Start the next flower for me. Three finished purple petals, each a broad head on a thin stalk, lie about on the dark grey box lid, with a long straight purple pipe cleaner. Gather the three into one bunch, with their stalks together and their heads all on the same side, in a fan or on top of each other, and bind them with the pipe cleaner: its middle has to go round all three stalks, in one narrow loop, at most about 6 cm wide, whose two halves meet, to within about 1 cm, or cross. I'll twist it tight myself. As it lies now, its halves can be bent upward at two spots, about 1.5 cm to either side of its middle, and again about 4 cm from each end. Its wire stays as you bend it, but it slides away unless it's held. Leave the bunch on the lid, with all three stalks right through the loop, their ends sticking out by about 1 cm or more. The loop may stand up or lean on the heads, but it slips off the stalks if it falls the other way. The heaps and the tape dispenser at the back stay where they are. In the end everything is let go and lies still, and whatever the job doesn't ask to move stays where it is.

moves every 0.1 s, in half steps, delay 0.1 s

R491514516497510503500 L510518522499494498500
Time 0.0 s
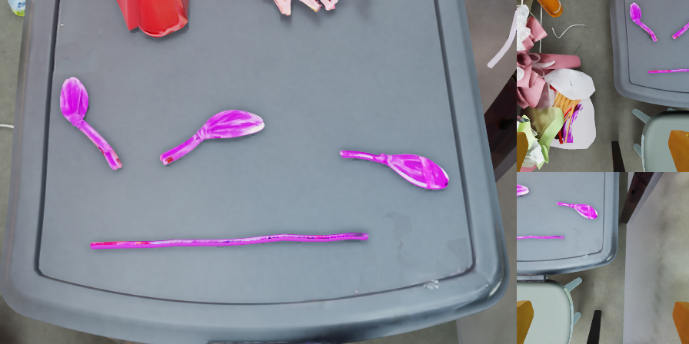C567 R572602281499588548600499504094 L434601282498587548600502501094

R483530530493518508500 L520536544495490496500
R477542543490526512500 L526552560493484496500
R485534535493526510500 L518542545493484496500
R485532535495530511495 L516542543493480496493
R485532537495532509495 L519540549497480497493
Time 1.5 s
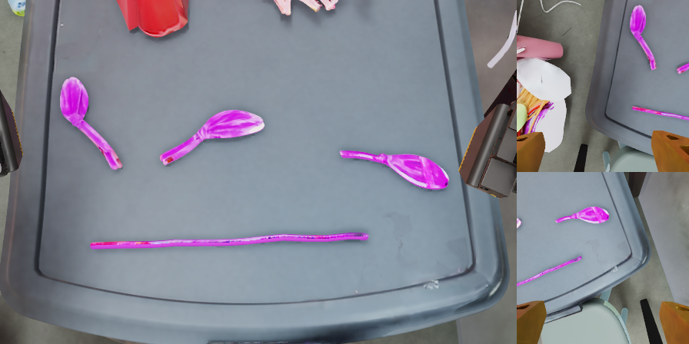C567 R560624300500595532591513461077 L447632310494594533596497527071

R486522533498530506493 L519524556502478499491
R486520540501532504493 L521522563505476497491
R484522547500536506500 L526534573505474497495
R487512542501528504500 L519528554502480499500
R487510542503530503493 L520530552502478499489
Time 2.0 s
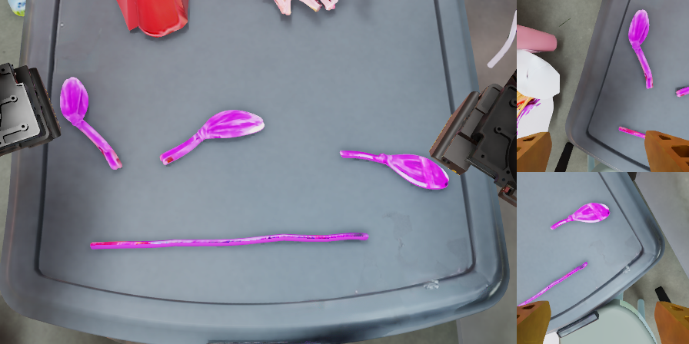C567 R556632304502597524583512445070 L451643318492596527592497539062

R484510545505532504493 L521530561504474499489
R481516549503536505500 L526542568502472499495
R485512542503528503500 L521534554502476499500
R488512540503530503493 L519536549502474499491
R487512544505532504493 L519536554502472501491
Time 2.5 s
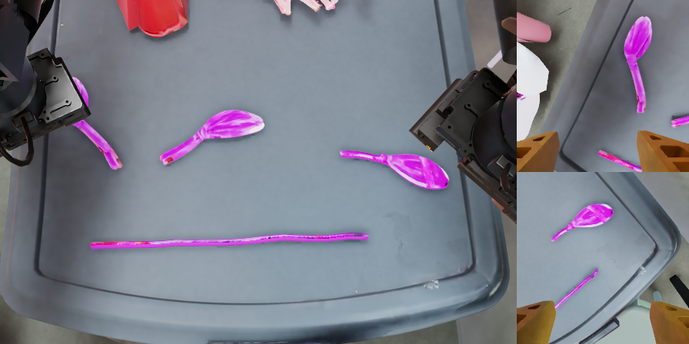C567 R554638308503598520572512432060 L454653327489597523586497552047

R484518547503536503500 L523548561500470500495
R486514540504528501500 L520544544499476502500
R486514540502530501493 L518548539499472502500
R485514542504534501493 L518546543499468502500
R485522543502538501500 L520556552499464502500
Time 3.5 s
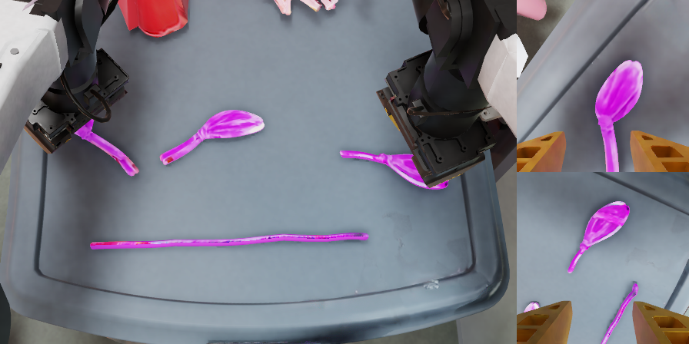C567 R546654322505600508534505406037 L458671337484598512569502573042

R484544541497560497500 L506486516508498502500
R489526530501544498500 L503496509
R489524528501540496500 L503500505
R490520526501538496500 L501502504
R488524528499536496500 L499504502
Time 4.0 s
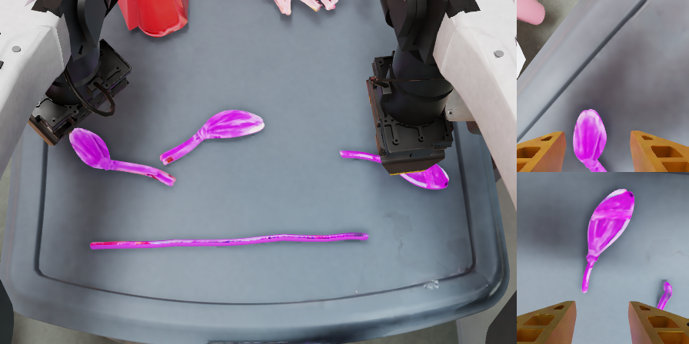C567 R544661327507600502507501400035 L459669339483597515568500573042

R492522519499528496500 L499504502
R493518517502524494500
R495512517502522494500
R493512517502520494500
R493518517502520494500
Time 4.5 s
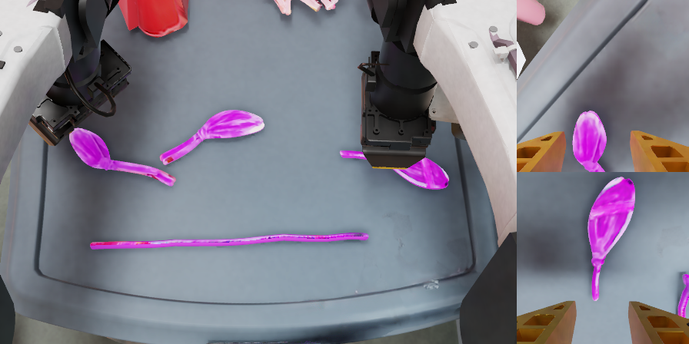C567 R542665329507600497492498400035 L459669339483597515568501573042

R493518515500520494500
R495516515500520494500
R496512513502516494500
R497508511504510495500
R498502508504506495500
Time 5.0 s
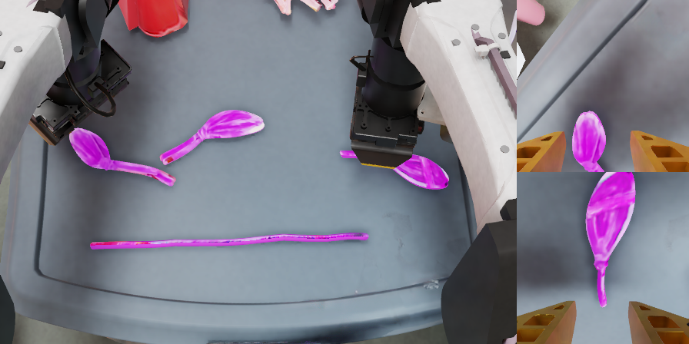C567 R542669330508600494482496402035 L459669339483597515568501573042

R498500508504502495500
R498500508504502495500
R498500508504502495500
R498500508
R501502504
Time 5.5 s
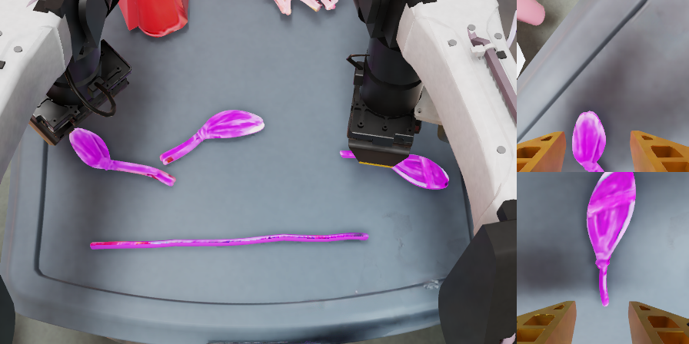C567 R541668331509599496481498402035 L459669339483597515568501573042

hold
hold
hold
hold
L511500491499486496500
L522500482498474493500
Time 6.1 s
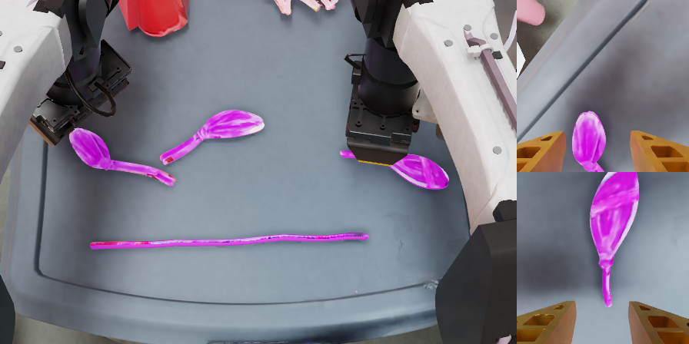C567 R541669331510599496480498402035 L459669339483597515567500574042

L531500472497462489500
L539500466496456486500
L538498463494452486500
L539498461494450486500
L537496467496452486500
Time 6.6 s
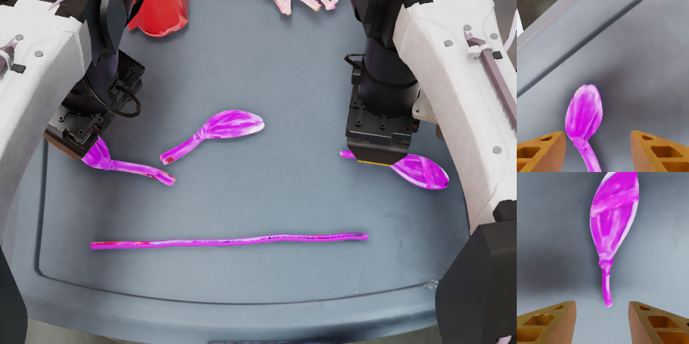C567 R541669331510599496480498402035 L465670334485598509548499588042

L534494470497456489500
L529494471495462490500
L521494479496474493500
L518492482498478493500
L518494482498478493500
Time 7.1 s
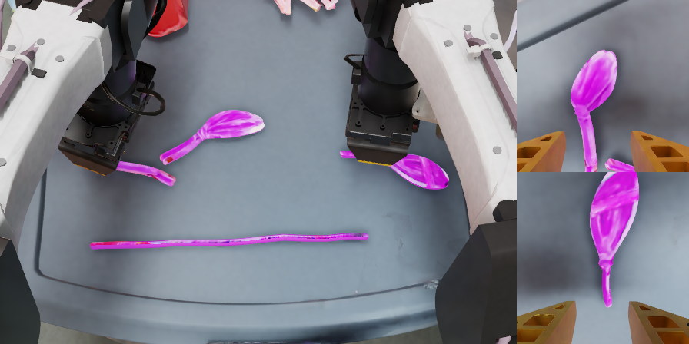C567 R541669331510599496480498402035 L469670331487599505529499596042

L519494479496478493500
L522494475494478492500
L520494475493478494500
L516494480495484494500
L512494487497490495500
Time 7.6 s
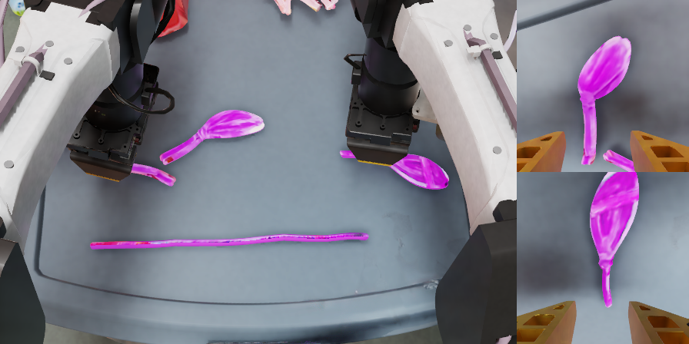C567 R541669331510599496480498402035 L471670328488599503518499598042

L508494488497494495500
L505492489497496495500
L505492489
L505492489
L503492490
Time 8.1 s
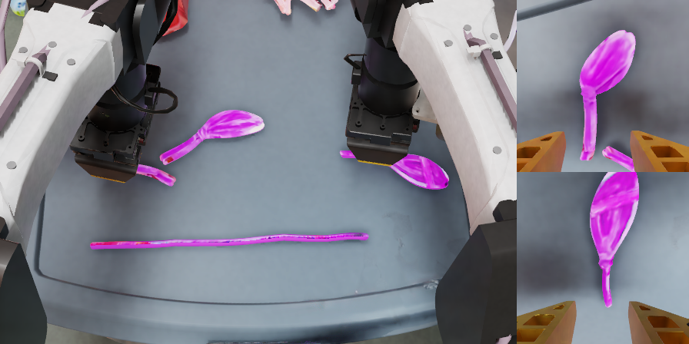C567 R541669331510599496480498402035 L472670328490599502516500599042

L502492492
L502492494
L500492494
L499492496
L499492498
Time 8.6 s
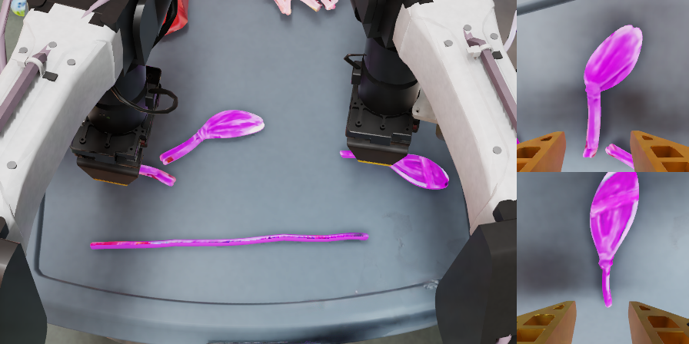C567 R541669331510599496480498402035 L472670327491600500515501599042

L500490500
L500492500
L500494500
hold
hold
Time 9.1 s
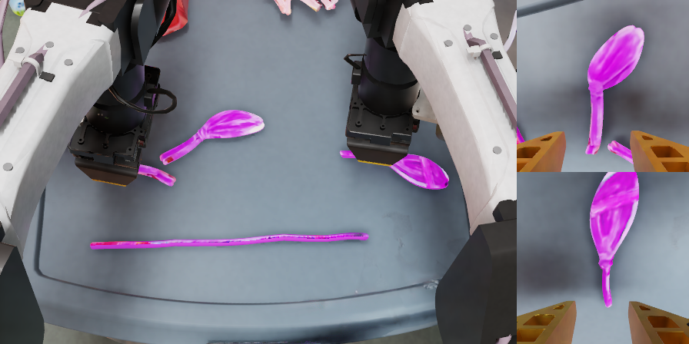C567 R541669331510599496480498402035 L472669327491600501515500599042

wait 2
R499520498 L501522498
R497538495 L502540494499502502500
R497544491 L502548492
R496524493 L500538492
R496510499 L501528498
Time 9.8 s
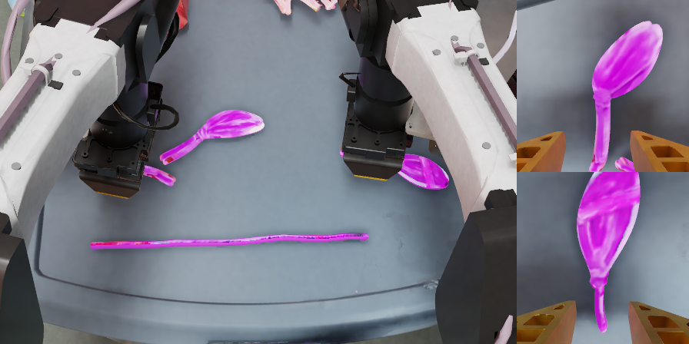C567 R542677329511599493480495402035 L472676325490600499516502599042

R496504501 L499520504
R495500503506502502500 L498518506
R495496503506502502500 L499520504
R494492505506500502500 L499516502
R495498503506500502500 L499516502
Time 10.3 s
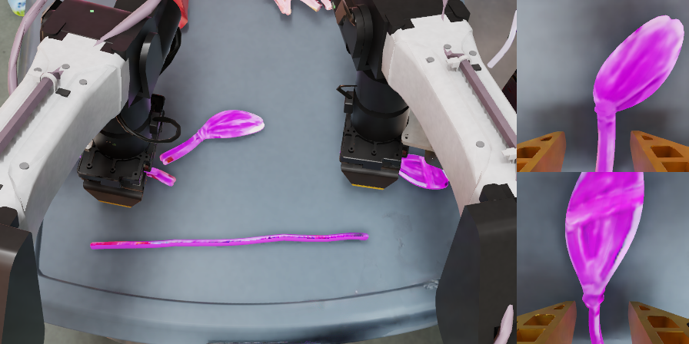C567 R542681329511599493480495402034 L472680325490600500516502599042

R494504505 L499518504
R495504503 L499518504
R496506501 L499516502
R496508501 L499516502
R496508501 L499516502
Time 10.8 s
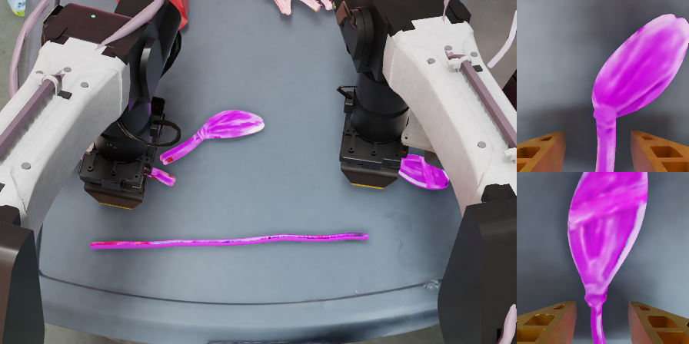C567 R542681329511599494480496402034 L472681325491600500516501599042

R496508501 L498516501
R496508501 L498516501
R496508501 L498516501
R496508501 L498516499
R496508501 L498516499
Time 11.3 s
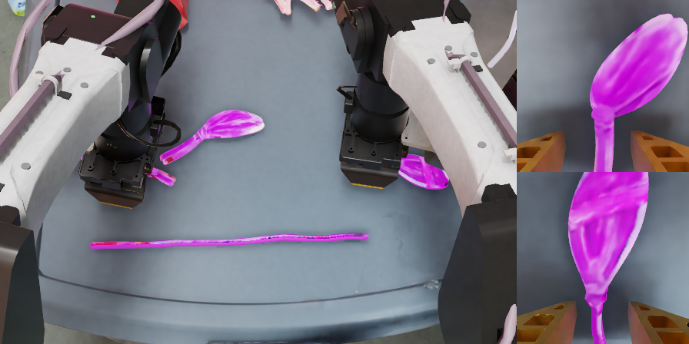C567 R542681329511599494480497402034 L473681325491600501516500599042

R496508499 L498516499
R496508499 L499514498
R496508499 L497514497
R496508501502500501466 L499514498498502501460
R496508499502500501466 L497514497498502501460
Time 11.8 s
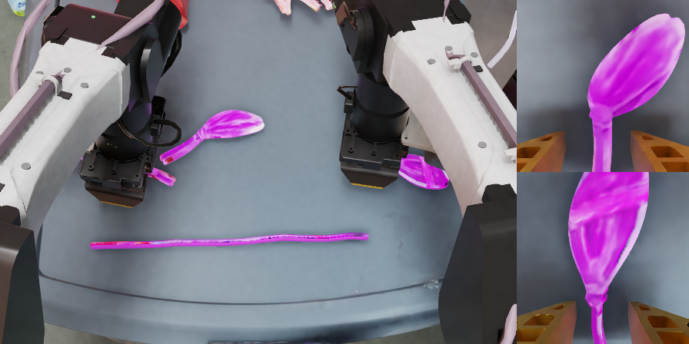C567 R541681330511599496480498402011 L473681326491600503516499599018

R497506491498500501489 L496514493495502503483
R497506491496500501492 L496514493495502503484
R497506491496500501492 L496514493495500503484
R496506493498500501492 L496514493495500503484
R495462494 L496470493
R497418491 L496426493
R494412505501486502492 L498416501498516499490
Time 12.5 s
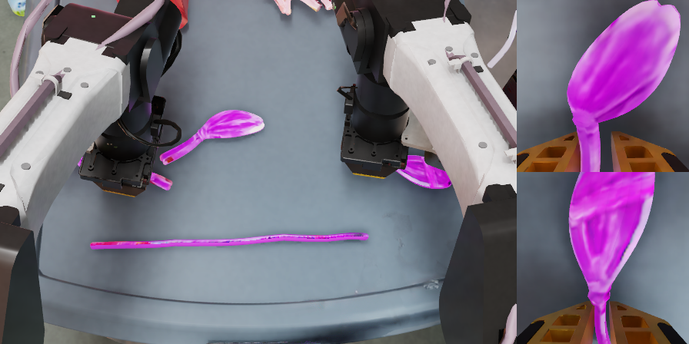C567 R542678326511599489480492402009 L472678322489599496516506598016

R489424528513470506492 L503420526508532494490
R487448517508456507492 L499434518504544493490
R483450507505448506492 L493434515502550492490
R475446505507444506492 L491438516503552490490
R469440505508440507492 L488440513503554490490
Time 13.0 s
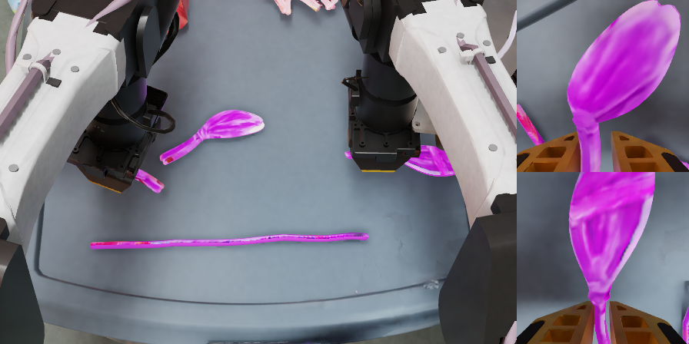C567 R541673326510599490501490401009 L472670322489599495539509592016

R466436502510440507492 L482442511503554489490
R465432500510440507492 L476440510503554489490
R464430495510442507492 L474438509504552487490
R461434492510442507492 L473438507504554487490
R458442487508442507492 L472444504504554487490
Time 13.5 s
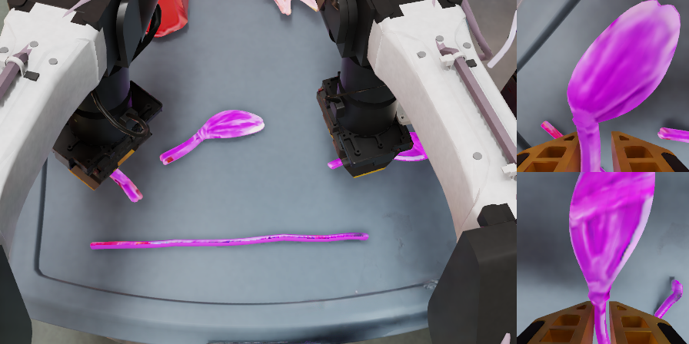C567 R535669324509599492535489407009 L468668322492599493566511574016

R457444485508442507492 L471450500503554489490
R454446486508442509492 L471460493502554488490
R453446488510442509492 L473466494502554488490
R452448488512442510492 L473472494502554488490
R450450487512442510492 L475472499502554486490
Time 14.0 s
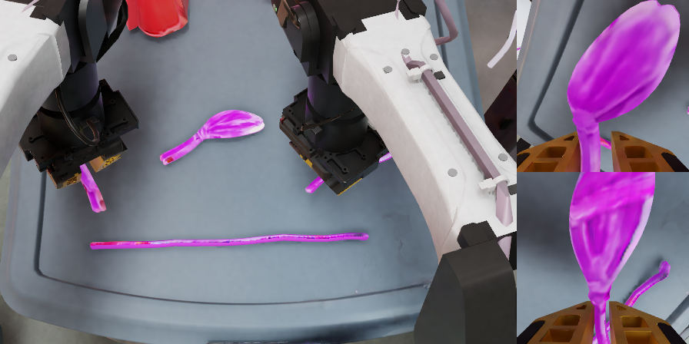C567 R527668318508599491565488425009 L463666320493599491587510549016

R450452487512442510492 L477474499504554487490
R450454487512442510492 L479476502504554487490
R450458485512442510492 L480480502504554487490
R452458486512442510492 L484482506504554487490
R452460488512442510492 L488486507505554485490
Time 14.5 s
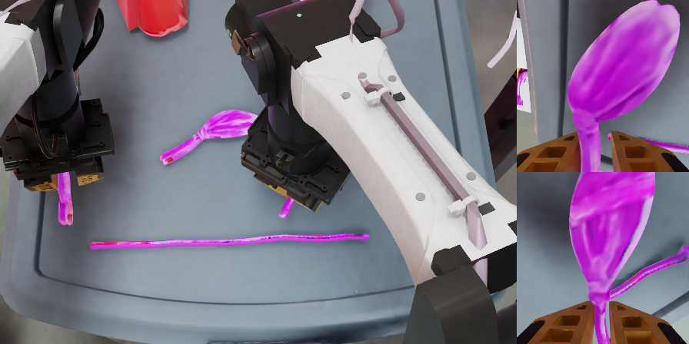C567 R518668312507599492587490452009 L460669318495599488598507518016

R452462488512442510492 L489490507505554485490
R453464490512442510492 L494484507506538487490
R455466489512442510492 L496478507507524490490
R459468492512442510492 L497472510509510492490
R461468492512442510492 L497470511509504492490
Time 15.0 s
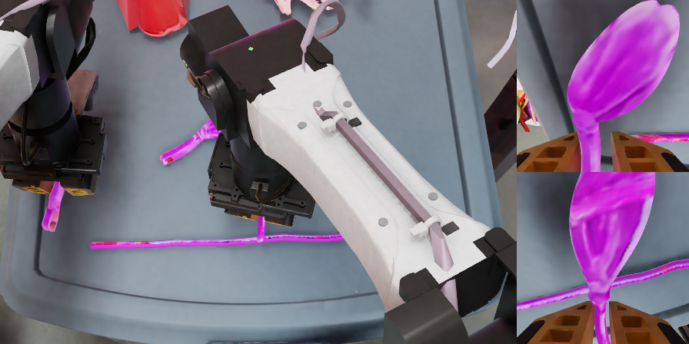C567 R511670308506600493598493484009 L459671317496599487600503495016

R464470495511442512492 L497468511509502492490
R465472498511442512492 L496468513509500492490
R469474499511442512492 L497470511508500494490
R470476502512442510492 L499478510507500496490
R474478503512442510492 L502486509
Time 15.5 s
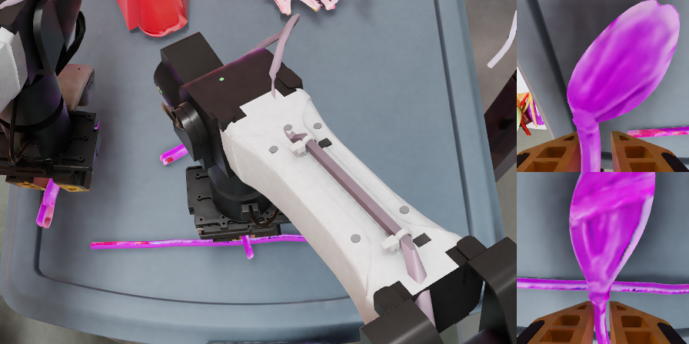C567 R507674305505600495598496517009 L458668318499599489600500494016

R477480506511442512492 L502492507
R483480507512456510492 L500498506
R486478511512472510492 L500498506
R486474512512484510492 L499498504
R486472512510490509492
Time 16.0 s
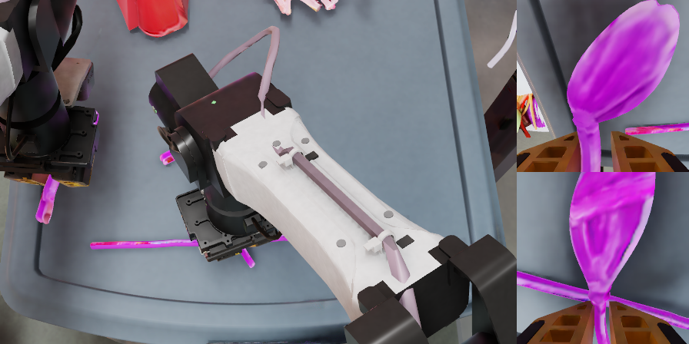C567 R506679305504600496592498539009 L459667319500600490600500494016

R486474512510492507492
R486478512510494507492
R486484512510496507492
R486482512510496507492
R486482512508496507492
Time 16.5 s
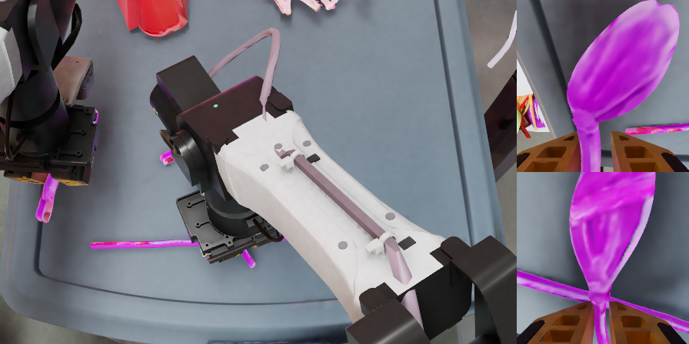C567 R506679305504600497592498540009 L459667319500600490600500494016

R486482512508496507492
R486482512508496507492
R486482512508496507492
R486482512508496507492
R486482512508496507492
R486482512508498507492
R486474512507498506492
R486466512507498506492
R485466514508498507492
R485466516508498507492
R485472514508498507492
R485478514508498507492
R485478514508498507492
R485478514507498506492
R487478515507498506492
R485478514508498507492
R485478514508498507492
R485478514507498506492
R487478515507498506492
R487478515507498506492
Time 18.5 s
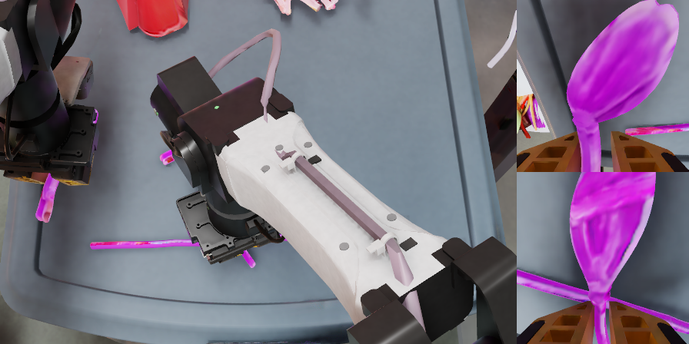C567 R505679305503600498591498541008 L459667319500600491600500494016

R490480512507498504492
R494484505
R499486504
R501488502
R503494503
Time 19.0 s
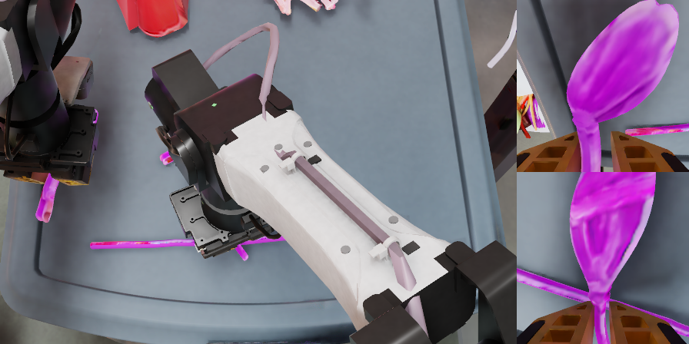C567 R504677306500600500591499542008 L459667319500600491600500494016

R504498501
hold
hold
R502500501498500499514
R502500501498500499512
R502500501498500499509
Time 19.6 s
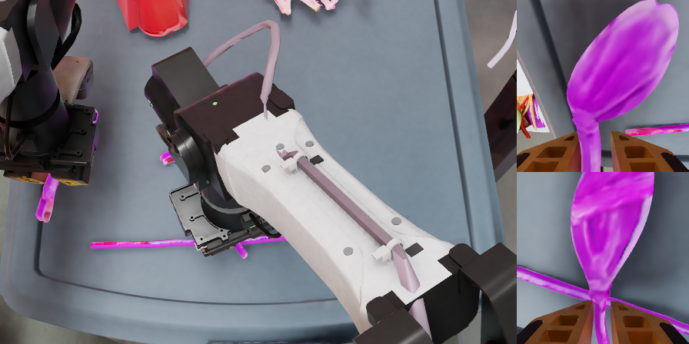C567 R503676307500600501591500542020 L459667319500600491600500494016

R505504497
R505506497
R503504497
R502474499 L525496495
R502444499 L547492489500502500490
R496444505 L547492489
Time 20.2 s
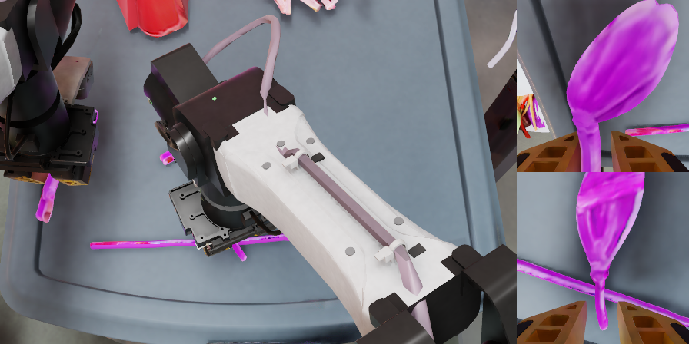C567 R504673306502600498590499543020 L459667319500600491600500495016

R521452508505488512508 L568488483500504500490
R548458506504474520508 L577484479
R578476498501464525508 L587480476500504500490
R590494498500458527505 L590478477
R562512489497464518500 L563478484501502498490
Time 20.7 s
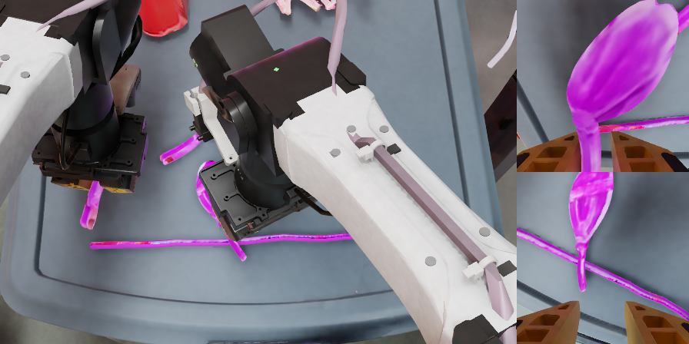C567 R514663309490599503584507553032 L474666316499600491599500490016

R553522483496460520500 L561484483501502498490
R557524484501456525500 L567488478
R545518482500466521500 L556490479
R556514488502464521506 L568494476498504499490
R558516488505460526506 L573500474496506499490
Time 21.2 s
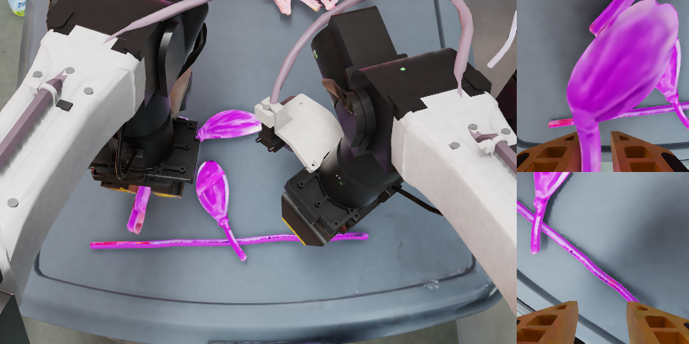C567 R527666309479598501571514569035 L484664314499600493599500488016

R542516485503466524500 L559502478
R552518488505466525500 L564516475494506500490
R550518488509462526500 L562528473491506502490
R540516485508466523500 L553532476491504502490
R522512488508468523500 L547554475489508503490
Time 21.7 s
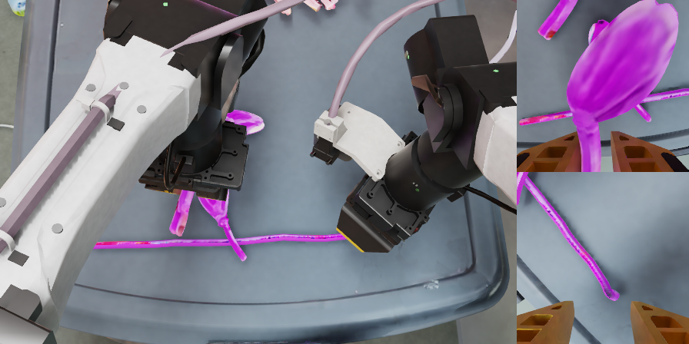C567 R539668309467594500554519582037 L496661313500600497598499482016

R498508487508468523500 L537564475488508505490
R488510484507470525500 L532568478488508505490
R490512484504478522500 L526564476488508505490
R494514484502480520500 L516564475488506505490
R494516486502482520500 L508564473486504506490
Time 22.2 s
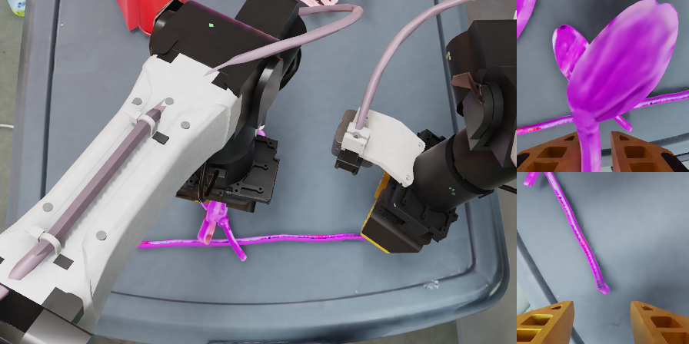C567 R540667309458591500538517591037 L501665313501600498598499479016

R494518484502482520500 L503566470484504506490
R494520484502482520500 L505566470486504506490
R494522484501484519500 L503564470486504506490
R493524483503478524500 L503560470484502506490
R493524483508472529500 L503560470484504506490
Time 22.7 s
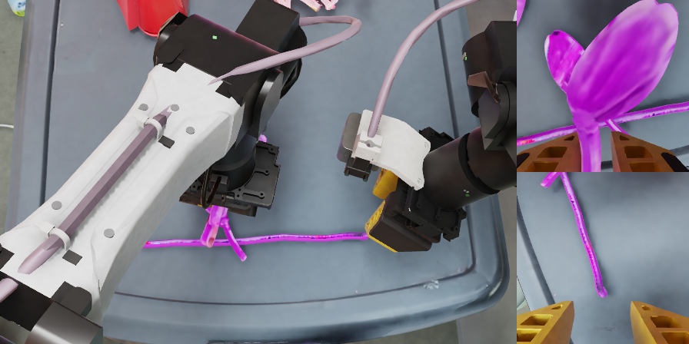C567 R539665310450587501525513596037 L501669313501600498598499479016

R493528481503478524500 L505556470486504506490
R491532481497486518500 L503554470484504506490
R490536478490492512500 L503552468483502507490
R492538477488496511500 L503550470486502506490
R494540477487498509500 L503548470486502506490
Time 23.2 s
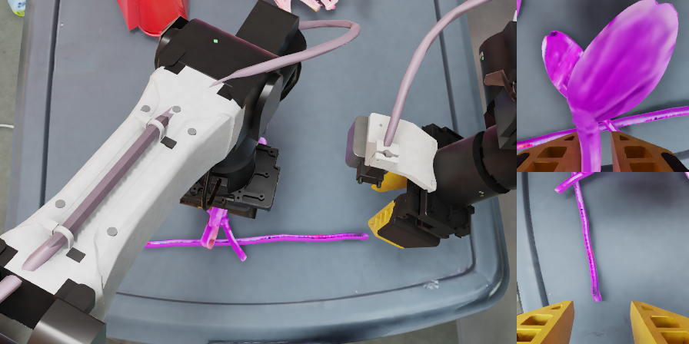C567 R539664311444583502515507599037 L501670313501600497598499479016

R494538477485500508500 L503546470486504506490
R497532482488502507500 L504538474488502505490
R500518492493502504500 L501524482491502503490
R501504498 L500510492
hold
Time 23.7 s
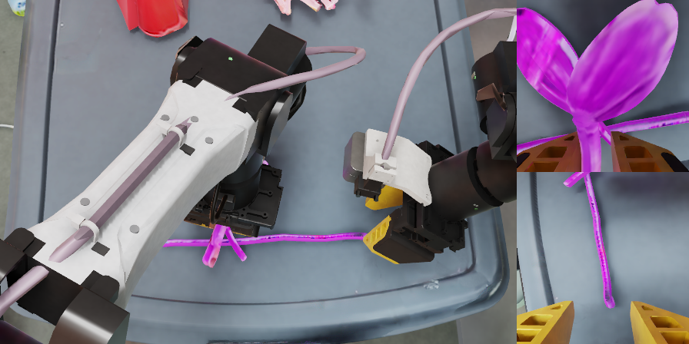C567 R538669308441581497514514598037 L501676309498600492597500477016

hold
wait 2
L506498502
L512498502
R499500502508490509500 L513496504
R499500502518480518500 L512492508
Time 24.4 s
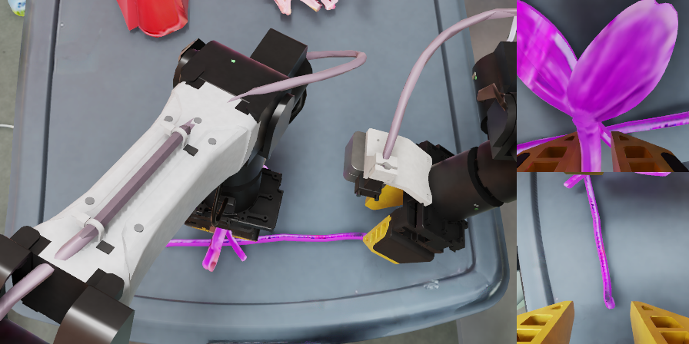C567 R538669308440580497514514598037 L502677308497599490597501477016

R499500502524470526500 L509488511505498497514
R496498499529466529500 L508490509505498497512
R494496498522472523500 L508490509505498497509
R492490500517482513500 L508490509
R492490500510490507500 L506460508
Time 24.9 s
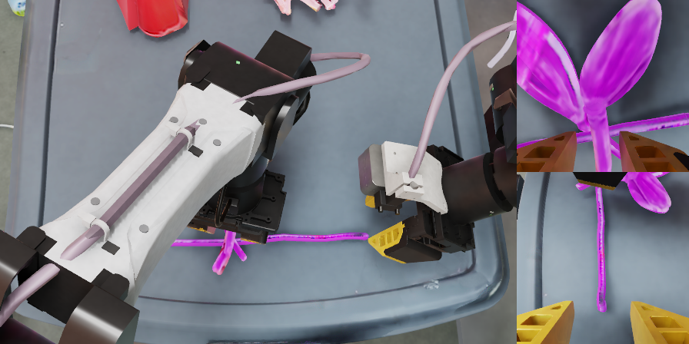C567 R539670308430572497498502600037 L502677308497599490597501478027

R494490500505494504500 L506430508
R496492499 L504434507
R496492501 L500442521511514491500
R498494501 L492446527514528488500
R498494501 L479444550517542484500
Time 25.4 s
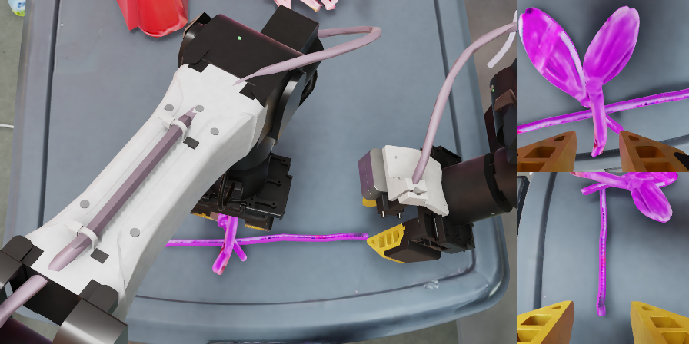C567 R538669308429571497495500600037 L503670309498600490596499474027

R499494504 L468436572522548482500
R499494504 L468442566522536484500
R499494504 L460464565519536487500
R498496506 L461478568518538489500
R499496504 L469480568518536489500
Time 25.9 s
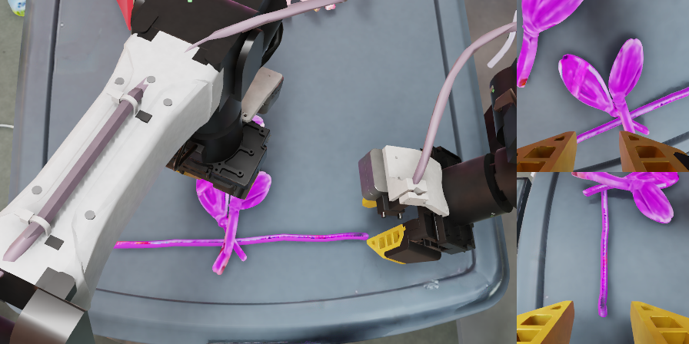C567 R538669308429571496495500600037 L499662321506600500588494453027

R499498504 L466504565517536491500
R501498502 L468522557512534493500
L471524548510532495500
L473520540509528497500
L480516534512526495500
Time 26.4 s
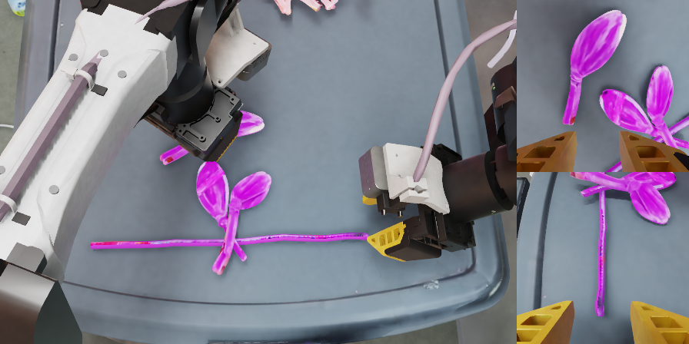C567 R538669308429571497495500600037 L494665331512599507578495438027

L484514526512522495500
L483520514507520496500
L480520504502518499500
L479512506505516497500
L480508511507514496500
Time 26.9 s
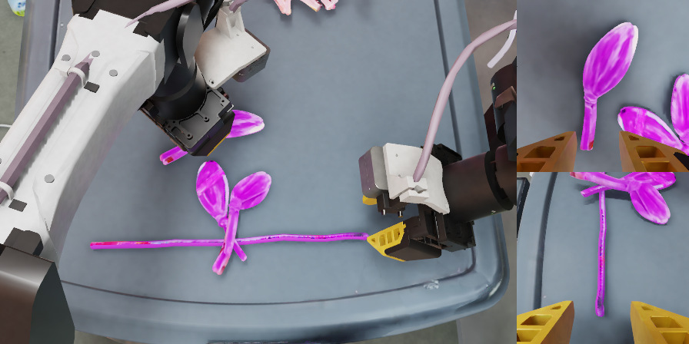C567 R538669308429571497495500600037 L494669335515598512570498429027

L479508506505514497500
L482496505505510497500
L484488504505508497500
L485488502503504497500
L485484502
